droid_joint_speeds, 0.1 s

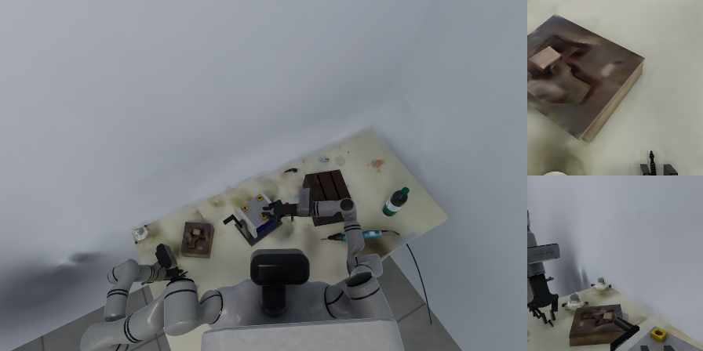R joints 33 111 -77 -66 88 81 280, 390 -3 195, 16 92 -36, 98 -18 -1, 20. L joints 16 -78 94 90 96 68 257, 199 353 20, 21 -37 -91, -87 -50 0, 20. Camera -146 48 1287, 54 -4 -84, -4 -100 2

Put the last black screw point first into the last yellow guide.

[0.01, 0.00, -0.01, 0.02, 0.00, -0.01, -0.01, 0.69, 0.00, 0.00, 0.00, 0.00, 0.00, 0.00, 0.00, 0.69]
